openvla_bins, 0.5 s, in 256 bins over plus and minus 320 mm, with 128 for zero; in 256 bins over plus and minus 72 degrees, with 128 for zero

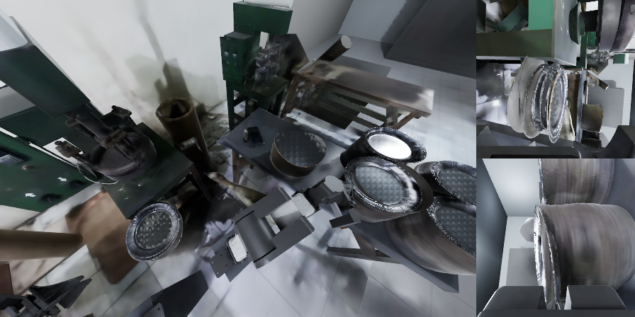R 442 105 527, 99 4 16, -15 60 78, 1. L -553 440 475, 37 -54 76, 18 -76 -63, 51. Camera 674, 0 -57 -82

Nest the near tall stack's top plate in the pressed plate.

126 120 115 128 125 124 0 128 128 128 128 128 128 173
